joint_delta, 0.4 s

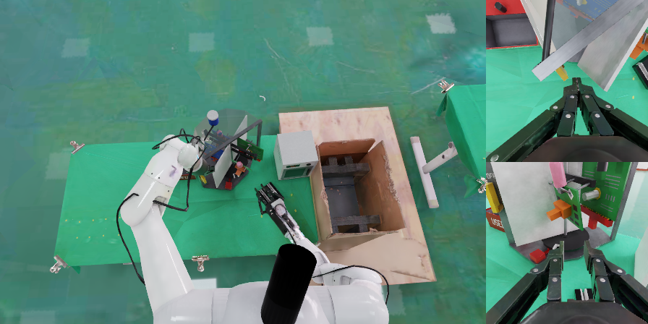R joints 37 -66 -81 53 -116 50 69, 468 -16 141, 84 51 -18, 52 -85 0, 27. L joints -103 64 59 -64 -66 -96 60, 508 212 246, 19 -7 -98, -2 -100 7, 0. Camera 53 59 1468, 38 0 -93, -2 -100 -1

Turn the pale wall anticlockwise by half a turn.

R500500500500500500500501 L453491559556432544471500
